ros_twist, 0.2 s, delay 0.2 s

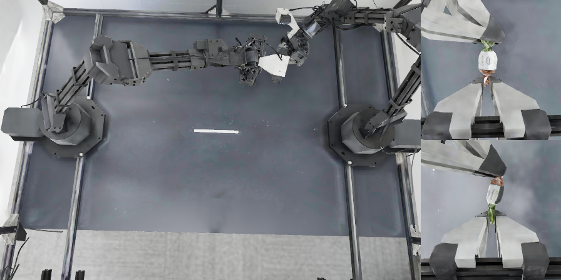R 219 -188 47, -49 58 -65, 81 2 -59, 4. L 232 -129 57, 38 -41 -83, -86 16 -48, 6. Camera -226 18 899, 22 0 -98, 3 -100 1

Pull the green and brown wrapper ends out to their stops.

right_twist: {linear: {x: -0.001, y: -0.009, z: 0.000}, angular: {x: 0.00, y: 0.00, z: 0.00}}
right_gripper: {position: 0.000}
left_twist: {linear: {x: 0.001, y: 0.015, z: 0.003}, angular: {x: 0.00, y: 0.00, z: 0.00}}
left_gripper: {position: 0.000}
